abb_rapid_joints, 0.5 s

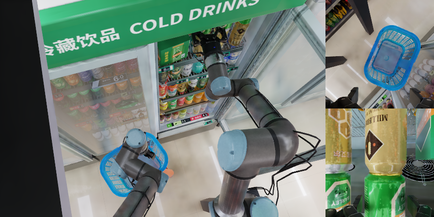R joints 79 -62 101 -219 -87 0, 786 -312 404, 99 -14 0, 14 99 0, 76. L joints 46 -80 129 -139 -90 4, 402 99 35, 0 0 -100, 74 67 0, 87. Camera 160 63 1302, 32 -10 -94, -28 -96 0
T_ROB_R: MoveAbsJ [78.6,-61.5,101.1,-219.4,-86.8,0.1], vmax, fine, tool0;
T_ROB_R: g_MoveTo 76.4;
T_ROB_L: MoveAbsJ [45.7,-79.7,128.8,-139.0,-90.2,3.7], vmax, fine, tool0;
T_ROB_L: g_MoveTo 86.8;

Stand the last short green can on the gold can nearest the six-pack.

T_ROB_R: MoveAbsJ [70.6,-76.8,121.6,-224.7,-78.9,0.1], vmax, fine, tool0;
T_ROB_R: g_MoveTo 87.6;
T_ROB_L: g_MoveTo 87.2;
